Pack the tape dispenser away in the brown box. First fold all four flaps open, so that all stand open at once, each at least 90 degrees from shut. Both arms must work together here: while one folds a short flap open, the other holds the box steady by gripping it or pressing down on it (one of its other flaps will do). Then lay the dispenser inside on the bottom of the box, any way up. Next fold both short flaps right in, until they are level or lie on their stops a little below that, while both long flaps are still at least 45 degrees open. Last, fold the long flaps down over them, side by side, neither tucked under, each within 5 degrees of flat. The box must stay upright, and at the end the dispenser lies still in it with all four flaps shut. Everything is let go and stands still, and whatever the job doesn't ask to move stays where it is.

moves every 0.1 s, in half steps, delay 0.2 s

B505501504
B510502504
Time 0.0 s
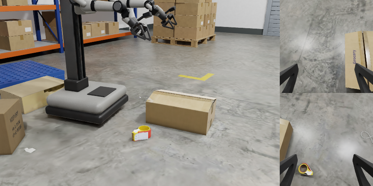C520 R513553610566566463467481407089e408500663 L568550743576564487464524410089e454499775

B515503504
B518504504
B519505504
B519505505
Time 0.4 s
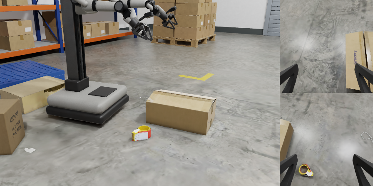C520 R516553610566566464468481407089e411500662 L570550744576564487465524409089e456499774

B519505505
B518505504
B518504504
B518504504
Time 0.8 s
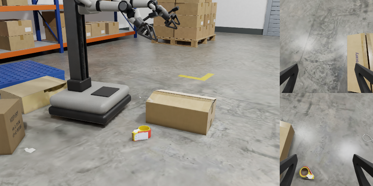C520 R522553610566566464469481407089e417500662 L575550745576564488466524409089e461499774

B519504504
B519505504
B519505505
B519505505
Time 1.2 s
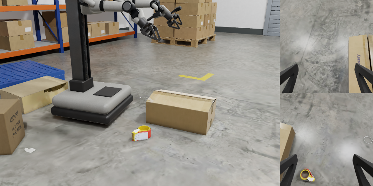C520 R528554611566566465470481407089e422500661 L580550745576564489467524409089e465499774

B519504504
B519504504
B519504504
B519505504
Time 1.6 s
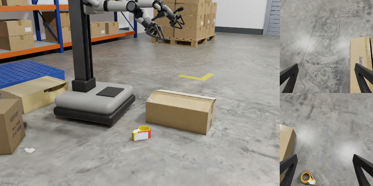C520 R534554611567566466471481406089e428500660 L584550746576564490468524408089e469499774

B519505505
B519505505
B519505504
B518504504
